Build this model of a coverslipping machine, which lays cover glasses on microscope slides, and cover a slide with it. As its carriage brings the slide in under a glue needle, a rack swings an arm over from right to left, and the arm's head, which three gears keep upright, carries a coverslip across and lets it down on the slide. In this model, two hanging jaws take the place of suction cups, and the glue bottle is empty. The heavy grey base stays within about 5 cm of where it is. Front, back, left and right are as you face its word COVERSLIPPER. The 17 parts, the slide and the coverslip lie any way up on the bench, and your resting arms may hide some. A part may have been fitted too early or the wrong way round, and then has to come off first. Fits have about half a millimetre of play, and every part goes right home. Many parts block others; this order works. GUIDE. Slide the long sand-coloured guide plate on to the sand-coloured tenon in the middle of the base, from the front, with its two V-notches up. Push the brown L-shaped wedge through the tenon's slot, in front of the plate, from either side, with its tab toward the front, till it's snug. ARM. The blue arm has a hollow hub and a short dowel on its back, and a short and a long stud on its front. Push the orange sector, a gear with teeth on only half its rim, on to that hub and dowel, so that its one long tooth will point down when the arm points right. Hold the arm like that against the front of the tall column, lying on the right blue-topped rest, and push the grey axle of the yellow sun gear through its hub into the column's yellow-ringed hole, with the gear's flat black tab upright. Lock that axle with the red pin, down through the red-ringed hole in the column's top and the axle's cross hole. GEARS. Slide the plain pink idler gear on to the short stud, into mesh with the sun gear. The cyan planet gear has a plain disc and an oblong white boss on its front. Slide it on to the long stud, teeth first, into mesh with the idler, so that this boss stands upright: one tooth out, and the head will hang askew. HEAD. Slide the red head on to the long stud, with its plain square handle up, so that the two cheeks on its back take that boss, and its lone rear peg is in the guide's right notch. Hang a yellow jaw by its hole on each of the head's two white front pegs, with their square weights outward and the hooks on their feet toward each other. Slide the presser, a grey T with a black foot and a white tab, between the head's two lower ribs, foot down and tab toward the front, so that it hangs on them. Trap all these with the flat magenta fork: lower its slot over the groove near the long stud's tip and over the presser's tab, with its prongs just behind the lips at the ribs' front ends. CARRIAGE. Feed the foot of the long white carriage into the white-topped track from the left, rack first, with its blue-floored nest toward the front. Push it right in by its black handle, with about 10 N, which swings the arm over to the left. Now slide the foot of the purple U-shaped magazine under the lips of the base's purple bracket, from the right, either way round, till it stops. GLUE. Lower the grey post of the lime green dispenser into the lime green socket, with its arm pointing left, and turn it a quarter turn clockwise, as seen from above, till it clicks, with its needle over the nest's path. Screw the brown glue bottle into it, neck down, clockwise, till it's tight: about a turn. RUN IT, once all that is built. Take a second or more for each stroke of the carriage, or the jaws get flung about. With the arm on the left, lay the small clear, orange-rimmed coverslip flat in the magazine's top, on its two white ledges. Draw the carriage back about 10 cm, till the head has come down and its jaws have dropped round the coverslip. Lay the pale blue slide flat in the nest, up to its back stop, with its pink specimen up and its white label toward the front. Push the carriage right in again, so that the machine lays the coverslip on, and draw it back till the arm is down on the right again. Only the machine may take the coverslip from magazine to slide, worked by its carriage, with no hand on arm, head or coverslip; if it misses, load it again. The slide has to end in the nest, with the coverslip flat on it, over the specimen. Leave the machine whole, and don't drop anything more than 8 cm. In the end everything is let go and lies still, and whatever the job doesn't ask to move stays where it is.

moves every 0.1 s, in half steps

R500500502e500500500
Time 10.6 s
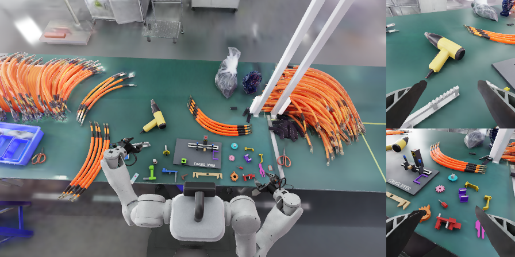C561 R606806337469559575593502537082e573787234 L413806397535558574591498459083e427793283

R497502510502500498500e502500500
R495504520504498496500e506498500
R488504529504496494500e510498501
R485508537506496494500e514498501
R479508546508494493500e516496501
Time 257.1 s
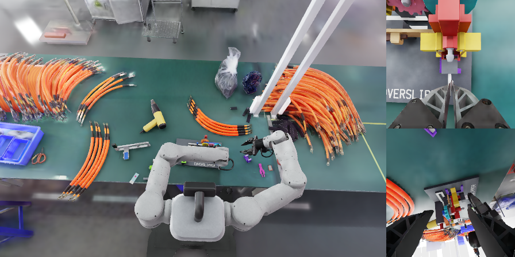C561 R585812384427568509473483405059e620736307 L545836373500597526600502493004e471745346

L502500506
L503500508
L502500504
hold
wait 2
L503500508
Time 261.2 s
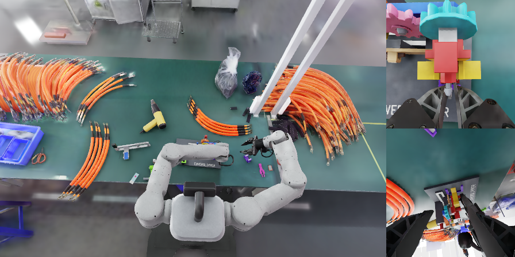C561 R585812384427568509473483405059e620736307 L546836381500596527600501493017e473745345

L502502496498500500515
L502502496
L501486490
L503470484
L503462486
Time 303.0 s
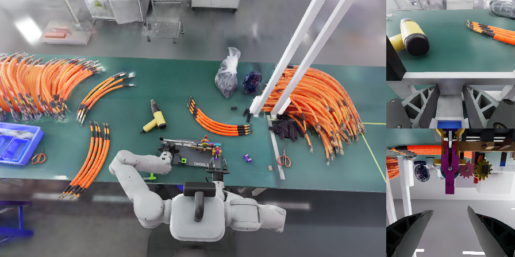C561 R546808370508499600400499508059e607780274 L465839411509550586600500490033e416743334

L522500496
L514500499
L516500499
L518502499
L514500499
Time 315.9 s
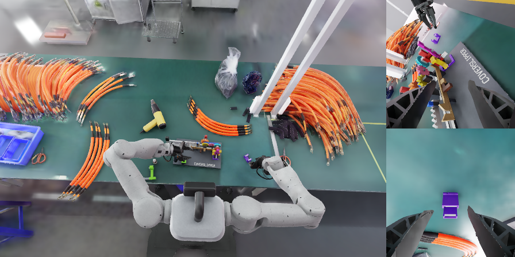C561 R608835371477587544411500454059e628733276 L503818376579560506454566440055e419716336

L423540517539556565500e539448511
L405530541541550565500e539448507
L394514561538546563500e536450503
L391496578536540562500e534454502
L398478587536532558500e532458498
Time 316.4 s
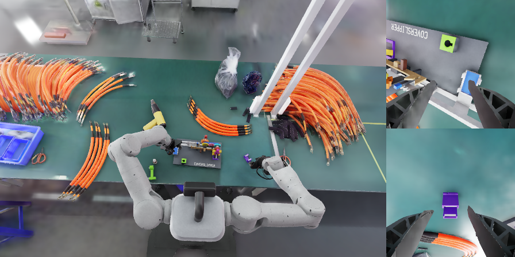C561 R608835371477587544411500454059e628733276 L477824389534594507407534490055e428704338

L408466587534526552500e528460496
L419458582529522544500e526466496
L435458571525518536500e522472496
L456464553520512527500e516480497
L476476532511506515500e508488497
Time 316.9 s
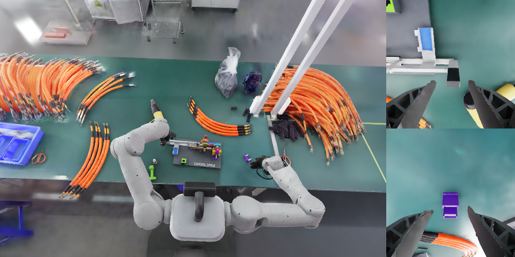C561 R608835371477587544411500454059e628733276 L459816405504597525400502509055e433697337

L491490513504502506500e504494498
L498496504
hold
hold
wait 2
L500518504500500500489
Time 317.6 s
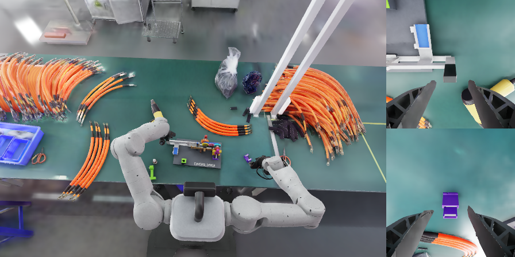C561 R608835371477587544411500454059e628733276 L459815407503597526400500510052e434697337

L501532508500500500489
L500534506498500500494
L502528504498500500491
L502524504500500500491
L502520504500500500495
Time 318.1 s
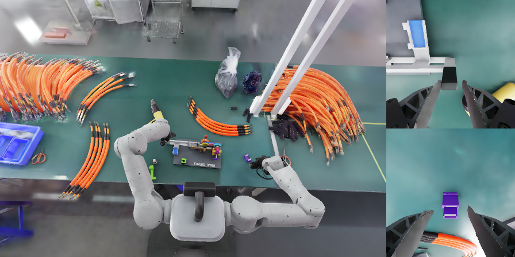C561 R608835371477587544411500454059e628733276 L459822408503597526400500510036e436702340

L502516502
L502514502
L502514504
L500512504
L500510502
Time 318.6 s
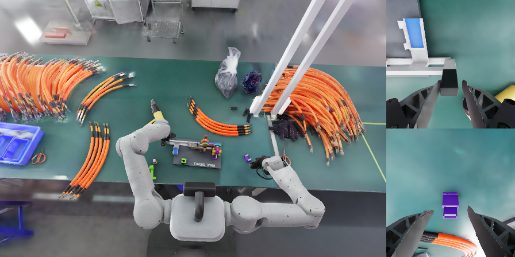C561 R608835371477587544411500454059e628733276 L459825409502597526400500510036e436704341

L502508502
L502506502
hold
L500502500500500500464
L500500500500500500464
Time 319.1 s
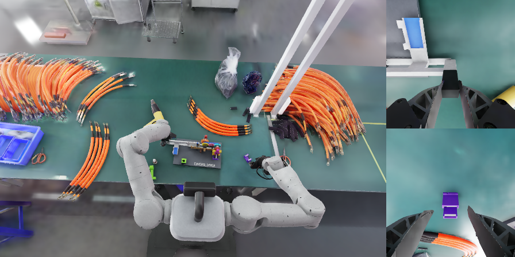C561 R608835371477587544411500454059e628733276 L459825409502597525400500510024e437705341

L500500500500500500477
L500500500500500500477
L500500500500500500477
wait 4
L508500499500500500514
L516500499
L522500498500502500496
L520502497500502500488
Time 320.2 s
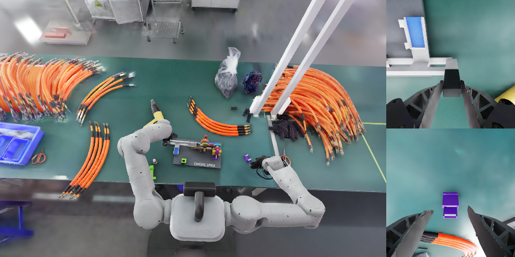C561 R608835371477587544411500454059e628733276 L462825409502597526401500510027e438705342

L520502497500500498494
L520502495
L520500495
L522500496
L522500496
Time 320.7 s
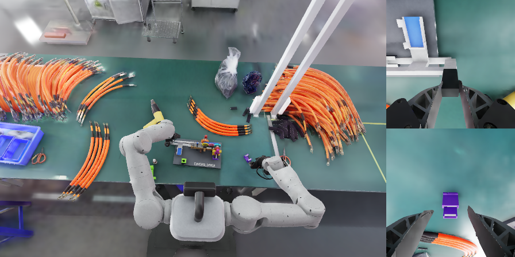C561 R608835371477587544411500454059e628733276 L466825409503597526401501510024e440705342

L522502496
L518502497
L520502495
L522500494
L526500494
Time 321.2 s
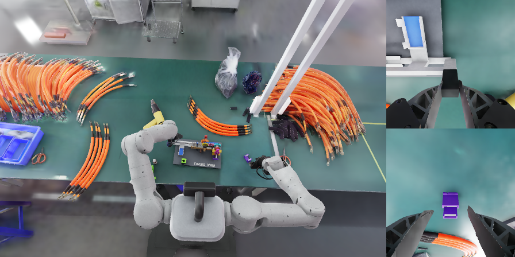C561 R608835371477587544411500454059e628733276 L469825408502597526400499510025e442705343

L528500496
L530500496
L534500494
L532500494
L526502494
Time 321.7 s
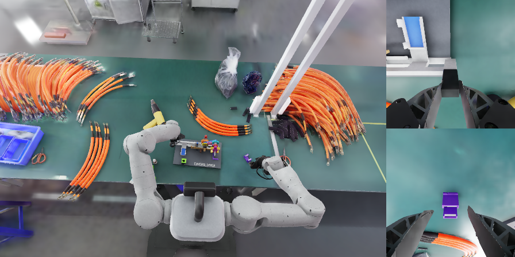C561 R608835371477587544411500454059e628733276 L474825408502597526400500510025e444705343

L526502496
L526500496
L526500494
L524500496
L522500496
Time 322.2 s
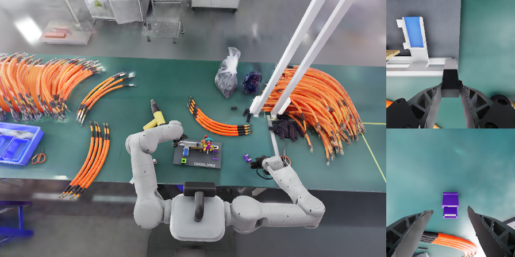C561 R608835371477587544411500454059e628733276 L479825407503597526401500510025e446705344

L522500496
L520500497
L520502497
L518500499
L516500499
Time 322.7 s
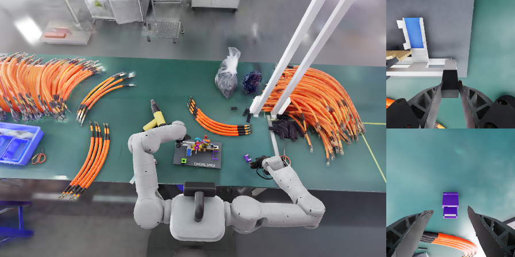C561 R608835371477587544411500454059e628733276 L484825407504597526401501510025e448706345

L514500499
L516500499
L516500499
L514500499
L510500499
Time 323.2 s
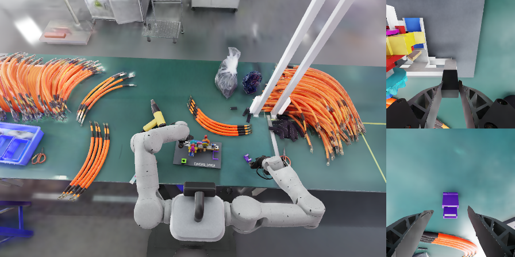C561 R608835371477587544411500454059e628733276 L488825406504597526401501510025e451706345

L510500499
L508500501
L508500501
L510502499
L510502497
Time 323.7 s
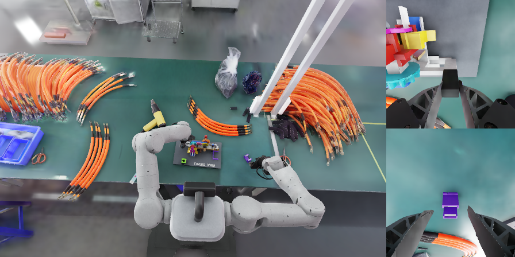C561 R608835371477587544411500454059e628733276 L490825406503597526401500510025e452706345

L506500498
L506500498
L506500498
L506500498
L506500498
L506500498
L506500498
L506500498
L502500500500500500523
L500500500500500500523
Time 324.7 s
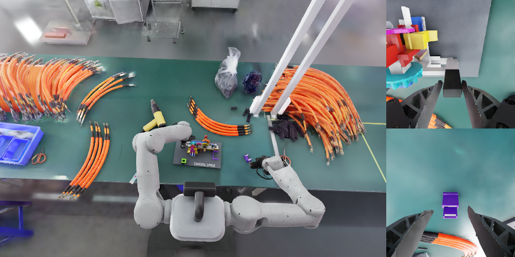C561 R608835371477587544411500454059e628733276 L491825406503597526401500510040e453706345

L496500500500500502512
L494500502
L494484498
L493470492
L493460492
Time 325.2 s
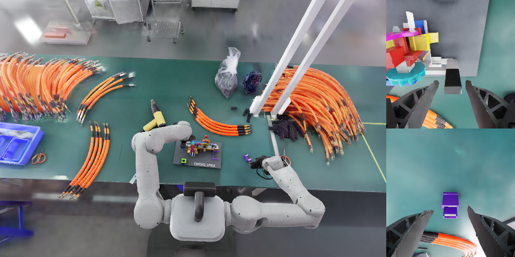C561 R608835371477587544411500454059e628733276 L491822405503597526401500510047e452704344

L494458494
L494460496
L494462498
L494464500500500500508
L494464500502500500508
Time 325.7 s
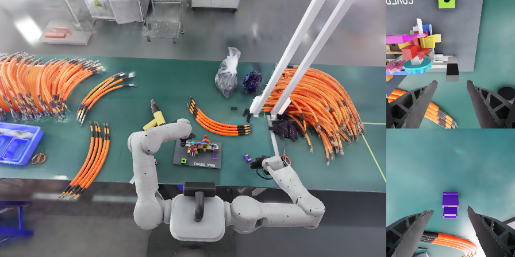C561 R608835371477587544411500454059e628733276 L491813403503597525401500511052e450697341

L494464500502498500508
L496464500500498500505
L494478502
L494492502
L494498500
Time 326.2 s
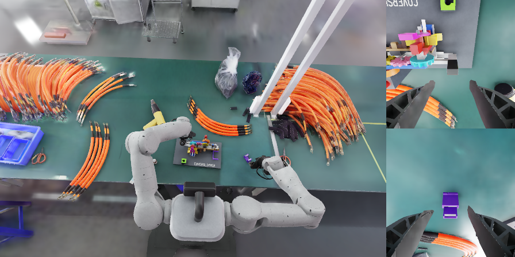C561 R608835371477586544411500454059e628733276 L491808403503597526401501510058e449694340

L494498502
L494498502
L494498502
L496498502
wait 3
R496510504500500500492
R493520511500500500492
R493526511
R496522506
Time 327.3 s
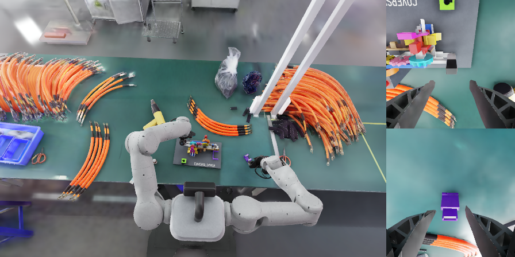C561 R607839373477586545411500454052e628735279 L490808403503597526400500510058e449694339

R497522508498502498492
R495526510498502500492
R494522506498500500495
R498518502
R498514504
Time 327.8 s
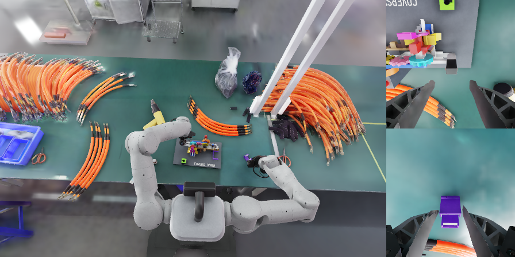C561 R606843375477587544411500454043e628738283 L490808403503597526400500510058e449694339

R498514504
R498512502
R498508500
hold
R502502498500500500460
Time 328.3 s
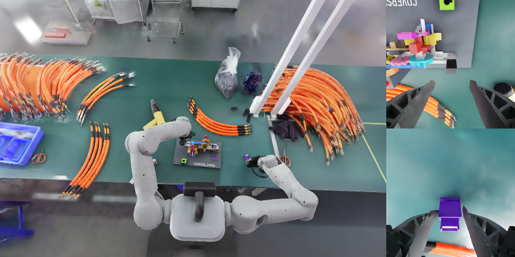C561 R605845376477587544411500454037e627739284 L490808403503597526400500510058e449694339

R502502498500500500460
R502502498500500500470
R502502498500500500470
R502502498500500500470
R502498498
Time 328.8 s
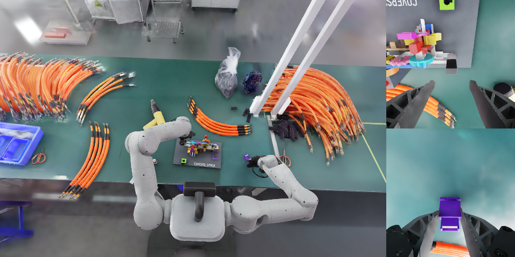C561 R605845376477587544411500454031e627738284 L490808403503597526400500510058e449694339

R502494498
R502472498
R498452500
R497440508
R496440506
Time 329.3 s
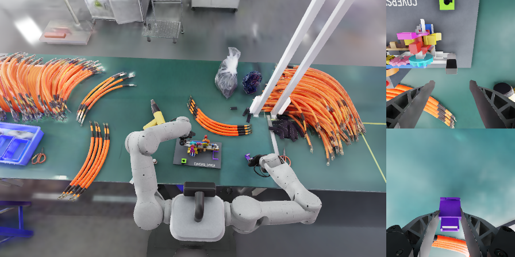C561 R606837375477587543411499454031e628736281 L490808403503597526400500510058e449694339

R498462506
R498484506
R496494502
R496494502
R498494502
